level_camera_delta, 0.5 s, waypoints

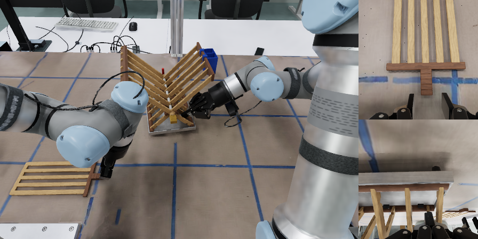R 29 560 566, -82 55 -16, 18 -1 -98, 0. L -213 583 354, -39 92 0, -1 0 100, 38. Camera 630, 1 72 70, 100 -1 0

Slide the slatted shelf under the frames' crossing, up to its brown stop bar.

R500500500500500500499 L487530499500500500500
